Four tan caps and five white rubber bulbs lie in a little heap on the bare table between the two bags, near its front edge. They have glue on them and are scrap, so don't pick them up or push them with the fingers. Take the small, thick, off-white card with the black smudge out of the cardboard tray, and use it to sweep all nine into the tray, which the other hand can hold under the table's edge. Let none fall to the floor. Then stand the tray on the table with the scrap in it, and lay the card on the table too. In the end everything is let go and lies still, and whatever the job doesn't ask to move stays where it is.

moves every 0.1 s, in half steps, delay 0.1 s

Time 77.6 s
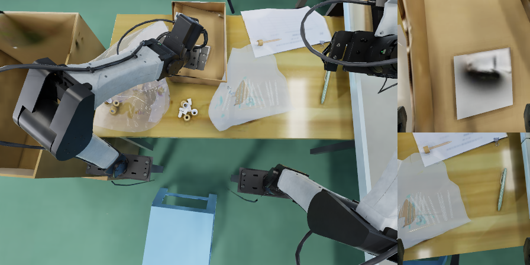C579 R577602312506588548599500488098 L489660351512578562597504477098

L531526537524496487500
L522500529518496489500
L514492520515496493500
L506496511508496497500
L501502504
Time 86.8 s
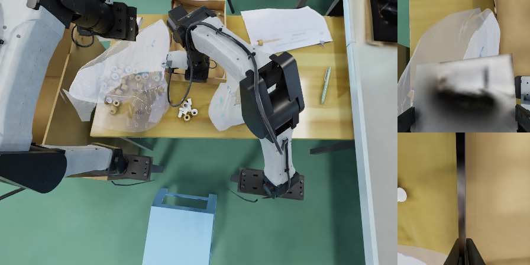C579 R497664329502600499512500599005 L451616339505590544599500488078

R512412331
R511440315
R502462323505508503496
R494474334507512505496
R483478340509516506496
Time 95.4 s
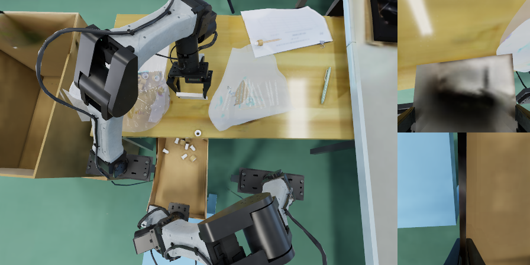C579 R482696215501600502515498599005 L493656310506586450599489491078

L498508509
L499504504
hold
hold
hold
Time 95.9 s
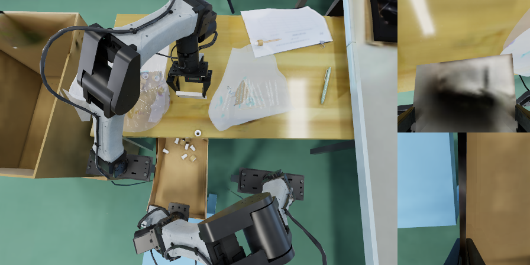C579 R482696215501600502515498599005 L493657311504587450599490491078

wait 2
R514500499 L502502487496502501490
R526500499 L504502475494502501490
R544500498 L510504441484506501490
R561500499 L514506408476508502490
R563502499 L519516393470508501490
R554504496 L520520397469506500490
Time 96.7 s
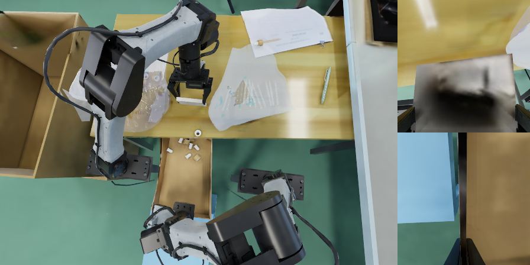C579 R487695216500600502514498599005 L493659304500583444599492488078

R534504496 L516526434477500496490
R520504496 L514532465485496495490
R513504496 L514532485493496493490
R514504497 L510530490495496495490
R516504497 L509520492497498494490
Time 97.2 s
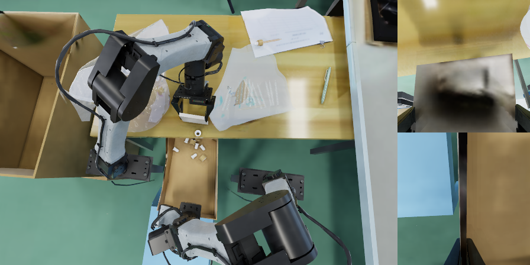C579 R491695216500600502515498599005 L495664294497576435599492486078

R516504497 L509512492497498494490
R514504497 L507508484
R508502497 L504506477
R504500497 L501506463
L504502457
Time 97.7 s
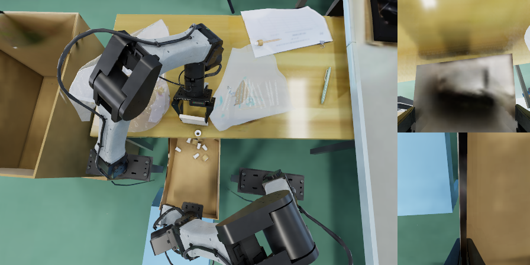C579 R493696216501600502516497599005 L494666293497575434599492486078

L509496452501496494490
L511492451505496493490
L509492450505496493490
L509492452505494493490
L511492457505494493490
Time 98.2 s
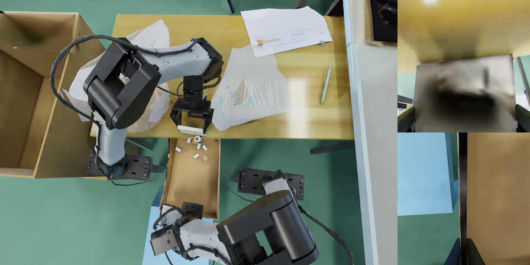C579 R493695216500600502516498599005 L493667283496574433599492485078

L512492463503494493490
L513478481505494493490
L511466496505494493490
L507444529509494492490
L502426557513494492490
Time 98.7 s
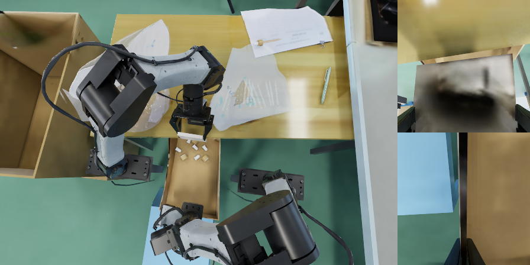C579 R493695216501600502516498599005 L494666280496575434599492485078

L487436586515496493490
L465454600516500497490
L461474576510502500490
L466490549505506503490
L476500515499508506490
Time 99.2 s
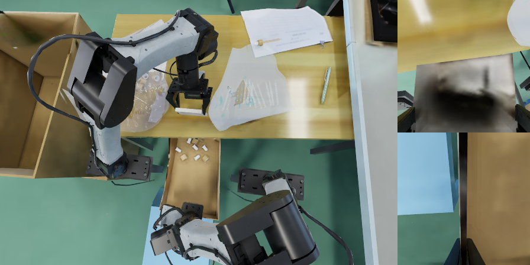C579 R493695216501600502516498599005 L492657298504582443599488489078

L486500501499506504490
L493498495
L497498494
L497498496
L499498496
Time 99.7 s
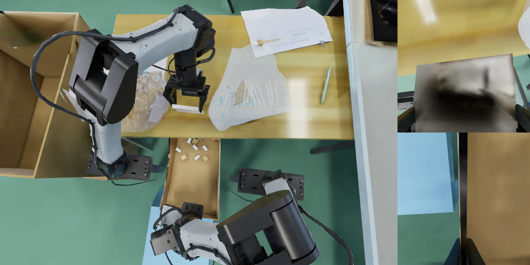C579 R493695216501600502516498599005 L490657299501582442599490487078

L499498496
L499498496
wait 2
R498500488 L500500500506500499490
R496500476 L500502502512498500490
R489500451 L499508506530496499490
R481500432 L504510513548494495490
R475504419 L511512524570490493490
R479508418502506498496 L517518538586486490490
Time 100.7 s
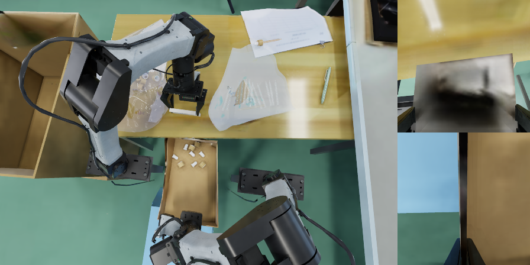C579 R491694207499600501512499599005 L488659297498587451599494485078

R486506425503508495496 L521524547596484489490
R489502429505510493496 L525526558599482488490
R494482454505510493496 L531524568603480485490
R498464478505510493496 L532520573605478483490
R504450501507508493496 L534514573602478481490
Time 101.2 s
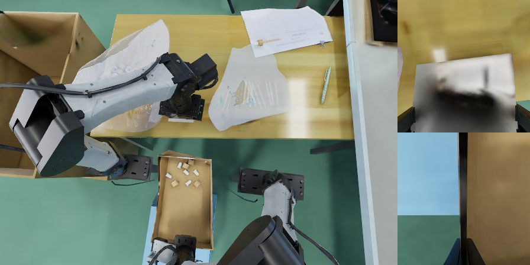C579 R487692192498600500512500599005 L486665297499600499599501484078

R507438507507506495496 L536508573598478478490
R499434504504506497496 L537504568585480478490
R494436501 L535502561573484476490
R494458501 L534498553563486476490
R499478504 L532500543555488478490
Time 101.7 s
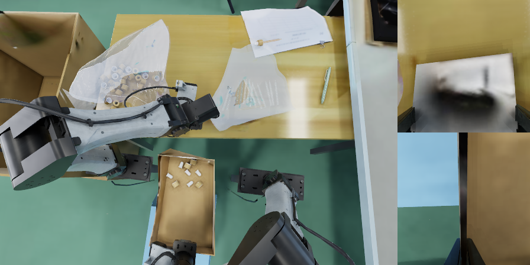C579 R488683192501600502513498599005 L487672302499591542599506488078

R497488505 L529502535549490481490
R494490501 L526508530546492483490
R492490499 L523510526542492484490
R492490499 L520510521536492485490
R491490498 L515504518526492487490
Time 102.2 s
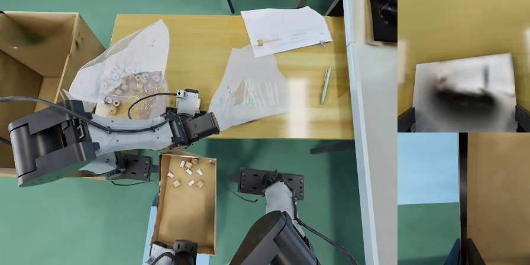C579 R489682192502600503514496599005 L489675305502577563599505490078

R492492499 L511500514516494489490
R494494499 L508498511510496490490
R496498501 L508496509508496490490
L508496509506496491490
L508496509506496491490
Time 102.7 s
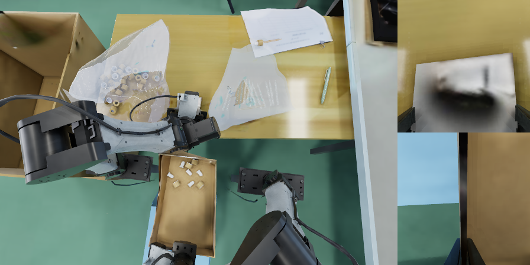C579 R488681192502600503515497599005 L489676305502573568600504492078

L505496507507496493490
L505496507505498495490
L505496505
L505496503
hold
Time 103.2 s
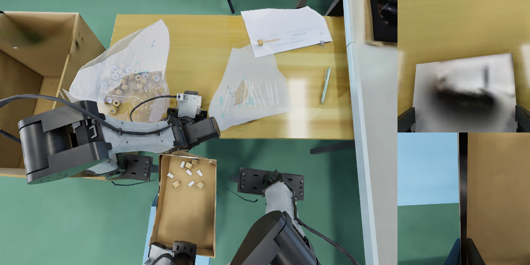C579 R488681192502600503515497599005 L490676306504572570600502493078

hold
hold
L500500500500500500522
L500500500500500500522
L500500500500500500519
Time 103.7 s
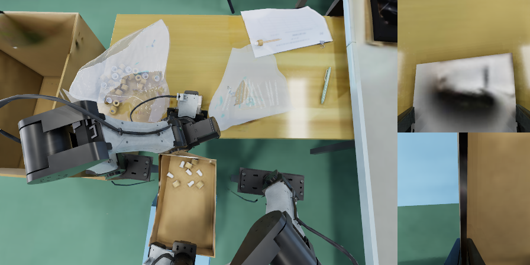C579 R488681192502600503515496599005 L490676306504571570600501493088

hold
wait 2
L500486500
L498474500
L499434504
L501394506
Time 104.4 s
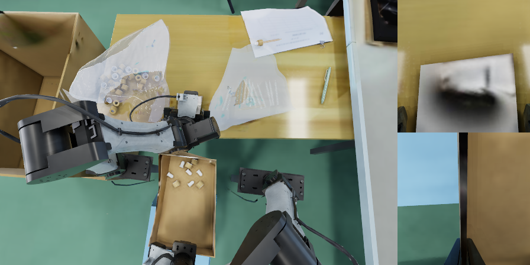C579 R488681192502600503515496599005 L489675306503572570600503493098

R500482500 L490352514
R500464500 L465338519496502501500
R500414500 L418352527492502510500
R505376503 L385374529484506515500
R511348524 L363398529479512518500
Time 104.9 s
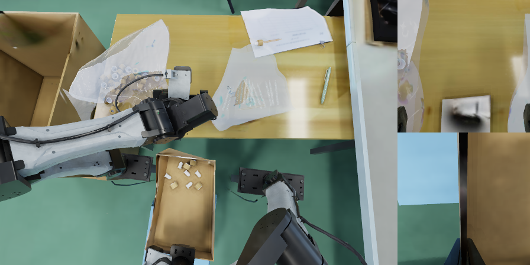C579 R486673191499600502515499599005 L485645313506569573600494497098

R521340547507500493496 L363410527477518516500
R537392611512500488496 L371412526476524513500
R544446661514498485496 L383412526475530509500
R552494696515496483496 L393410526477534506500
R549514699513492483496 L401410526478538502500
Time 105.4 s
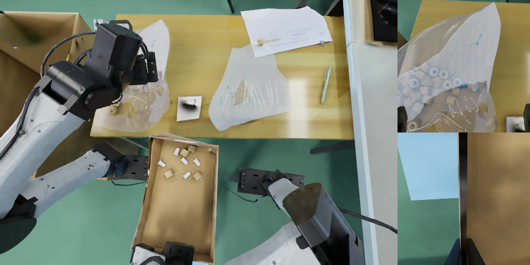C579 R486646205495600500519501598005 L452624324496575566600500506098

R540518684508486486496 L423422522480540500500
R532518675504482491496 L441434521481540497500
R529516672502478491496 L473452509487540496500
R527516670501476494496 L492464501493534493500
R525516668501476494496 L513478494497528492500
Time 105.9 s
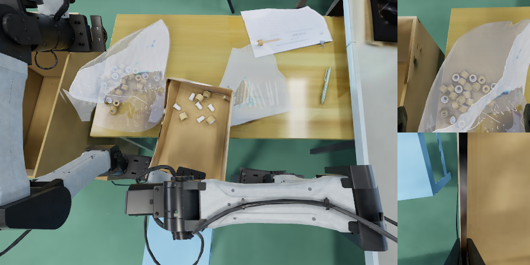C579 R492646245499600503524497597005 L431610331498582556600503499098

R526518666501474494496 L519482494501522492500
R522518665499474494496 L522484496503516493500
R512518667499474494496 L518482499505512493500
R501516671497474496496 L516480501507510493500
R499516671498476498496 L517480503507510493500
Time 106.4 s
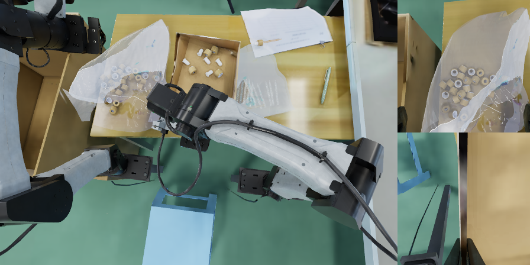C579 R498646282501600504523496597005 L431610330502585553600502492098

R497518673498478500496 L513484504507508495500
R495524672496478499496 L509490502506504497500
R493538662496480499496 L504494501
R491552652494482499496 L500494500
R495588596491484498496 L500494500
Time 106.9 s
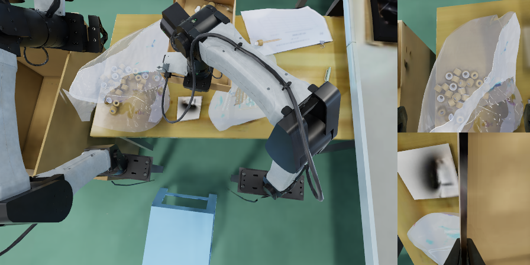C579 R499647320500600507518494598005 L433609331506584555599500488098

R495618550491486498496 L498494500
R494620509489488498496 L498494500
R488614500492492501496 L498496502
R485592505494494503496
R485576505495496505496
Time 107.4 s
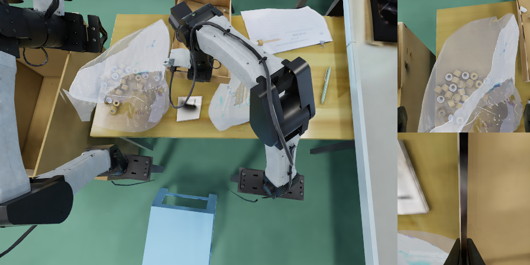C579 R500662328503600503515496599005 L433608330507583556599500488098

R484558503495496505496
R487548498495496505496
R489542494492496503496
R490540492490496502496
R492540489490496502496
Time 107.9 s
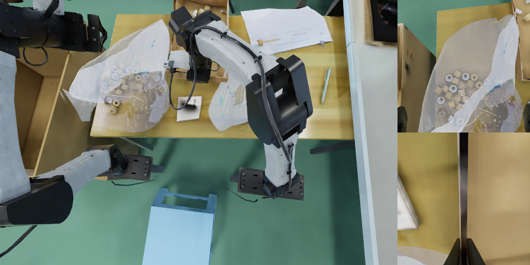C579 R499665330502600506514494599005 L433608331506583556599500488098

R492538489490496502496
R492534491492496501496
R494522491494498503496
R495510495
R499506492
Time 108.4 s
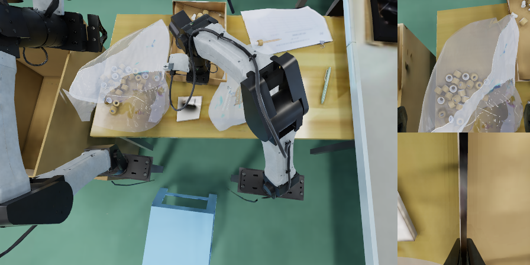C579 R499670330501600504513496599005 L433608331506583556599500488098

R500502490
R500502490
R500502490
R500502490
R500500490
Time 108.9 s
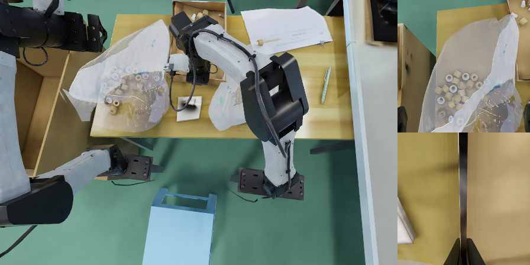C579 R499670330501600504513496599005 L433608331506583556599500488098

R501500492
R499500492
R499498492
R501498494
R501498494
R501498496
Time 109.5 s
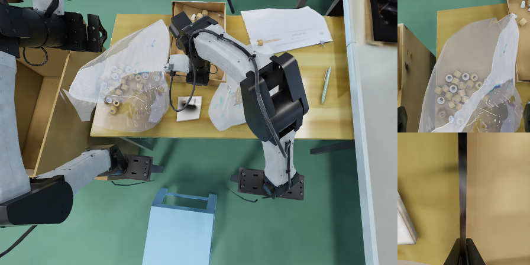C579 R498670330500600503513497599005 L433608331506583556599500488098

R501498496
hold
hold
R500498500500500500540
R500500502500500500540
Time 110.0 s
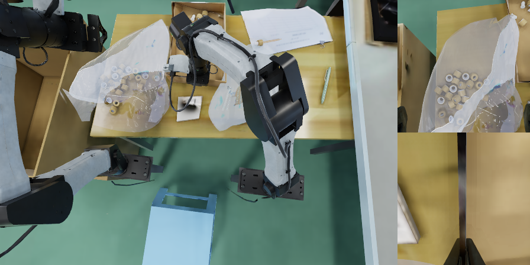C579 R498671329500600501512499599011 L433608331506583556599500488098

R502488510506500499540
R501476518510500498540
R500442522512500498540
R499408527514500497528
R513368528518506501513
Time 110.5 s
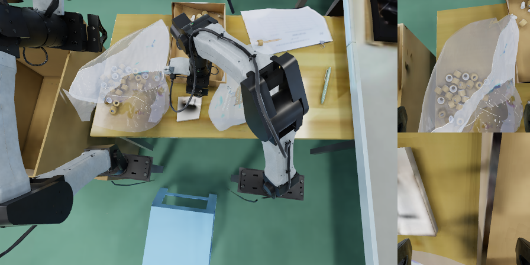C579 R499668326500600495512505599089 L433608331506583556599500488098

R536344520517514503505
R584352501518528507500
R621362496519544513500
R648384487519554515500
R650404487517558515500
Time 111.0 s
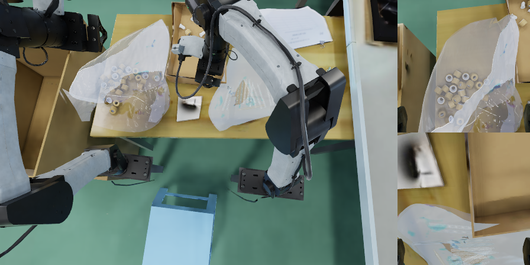C579 R510644325493600500525502597097 L433608331506583556599500488098

R642418488517556515500
R636424489517556517500
R619432493517548515500
R602438493516542511500
R571454499513530506500
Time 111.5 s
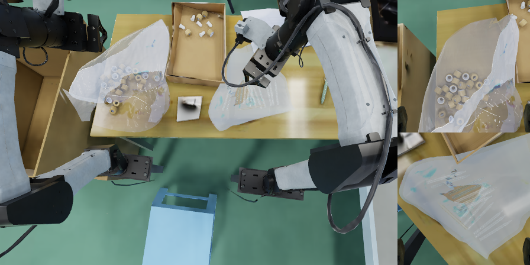C579 R538628319482598509558503581097 L433608331506583556599500488098

R551468503513520502500
R530476511512512500500
R519480517514506497500
R514482520515504495500
R514482522517504493500
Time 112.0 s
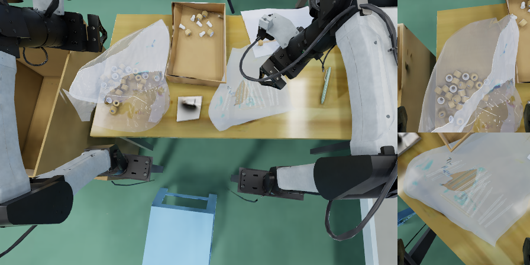C579 R545625316478597509566508575097 L433608331506583556599500488098

R516482521517504493500
R516482521517504493500
R516484521517504493500
R514488520513502492500
R511492516509502492500
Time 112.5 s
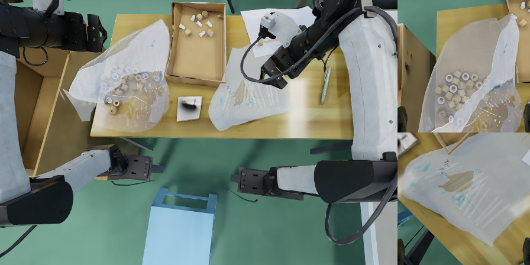C579 R545623317479597513567504575097 L433608331506583556599500488098

R506496511503502495500
R503500506
hold
hold
hold
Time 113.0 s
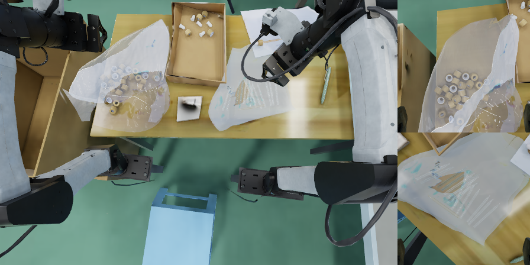C579 R547622319481597517567500574097 L433608331506583556599500488098

hold
hold
hold
hold
hold
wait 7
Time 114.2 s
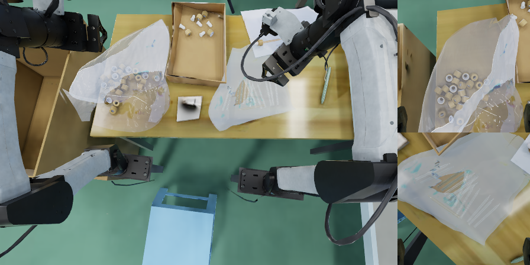C579 R547623319482597516567500574097 L433608331506583556599500488098

hold
hold
hold
hold
hold
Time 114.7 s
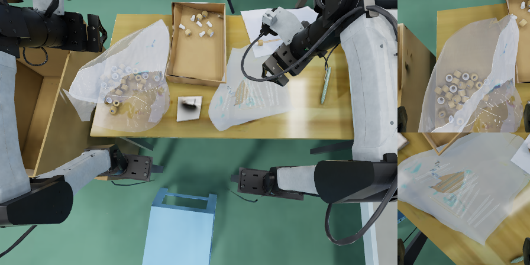C579 R547623319482597516567500574097 L433608331506583556599500488098

done
